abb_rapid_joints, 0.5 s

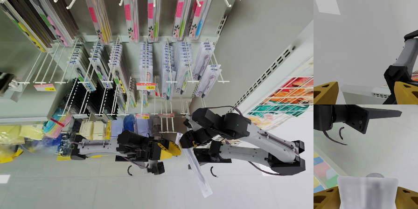R joints 66 47 57 -72 -24 53, 9 -41 716, -20 56 -80, 26 -76 -60, 56. L joints -87 9 9 33 24 106, -59 34 848, -38 -78 50, 28 -61 -74, 60. Camera -158 92 1382, 49 1 -87, 1 -100 0
T_ROB_R: MoveAbsJ [65.7,46.5,56.6,-71.9,-24.1,53.2], vmax, fine, tool0;
T_ROB_R: g_MoveTo 55.6;
T_ROB_L: MoveAbsJ [-87.5,9.4,9.3,33.3,24.2,105.9], vmax, fine, tool0;
T_ROB_L: g_MoveTo 59.6;

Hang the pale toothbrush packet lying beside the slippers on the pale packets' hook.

T_ROB_R: MoveAbsJ [66.1,47.4,73.0,-77.6,-18.6,56.1], vmax, fine, tool0;
T_ROB_R: g_MoveTo 48.8;
T_ROB_L: g_MoveTo 59.7;
